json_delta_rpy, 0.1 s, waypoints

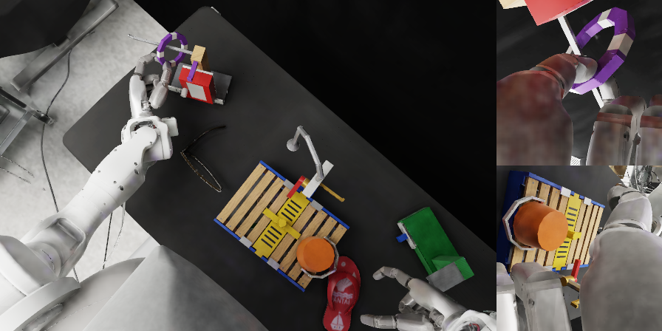R 348 -230 242, -63 37 -69, -76 -8 65, 94, tips -57 -47 198, -57 -158 195, -19 -80 96, 0 -82 92, 20 -87 81. L 447 488 148, 100 7 5, -6 96 -27, 8, tips -38 92 190, -37 106 191, -17 78 100, 1 80 93, 21 83 84. Camera 261 25 998, 15 14 -98, 68 -73 0

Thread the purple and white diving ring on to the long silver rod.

{"right": {"position": {"x": -0.1, "y": -0.2, "z": -0.1}}, "left": {"position": {"x": 1.7, "y": -2.9, "z": -2.5}, "rotation": {"roll": 0.2, "pitch": -0.1, "yaw": -0.1}, "grip": 0.00, "thumb": {"thumb_x": 0.0, "thumb_y": -0.2, "thumb_z": 0.1}, "index": {"index_x": 0.0, "index_y": 0.1, "index_z": 0.0}, "ring": {"ring_x": 0.0, "ring_y": -0.1, "ring_z": 0.1}}}
